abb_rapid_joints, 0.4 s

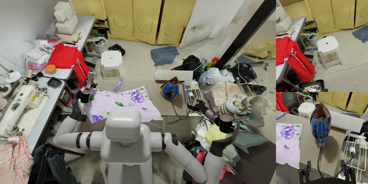R joints -67 46 106 -122 51 60 68, 257 -432 440, 73 32 -60, 39 -92 0, 71. L joints -10 50 11 -113 -56 54 27, 531 338 231, 83 7 -56, -8 -97 -24, 2. Camera -147 -47 1327, 48 -1 -88, 1 -100 2
T_ROB_R: MoveAbsJ [-66.9,45.9,105.8,-122.4,50.7,59.8,68.5], vmax, fine, tool0;
T_ROB_R: g_MoveTo 70.6;
T_ROB_L: MoveAbsJ [-10.0,49.9,10.9,-113.2,-55.8,53.5,27.2], vmax, fine, tool0;
T_ROB_L: g_MoveTo 2.1;

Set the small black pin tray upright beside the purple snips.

T_ROB_L: MoveAbsJ [-20.2,46.5,27.2,-112.0,-50.7,51.1,21.3], vmax, fine, tool0;
T_ROB_L: g_MoveTo 0.0;
